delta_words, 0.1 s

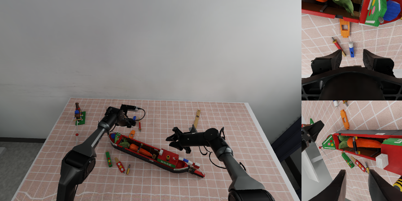R 93 702 411, -71 64 30, 51 76 -42, 26. L -147 779 573, 11 92 38, -97 2 23, 45. Camera 890, 0 71 70, 100 0 0

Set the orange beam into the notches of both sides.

R left 28 up 9 away 16 tipaway 19 ccw 11 open 1 L right 24 down 41 away 3 tipnear 3 cw 2 tipleft 1 open 1
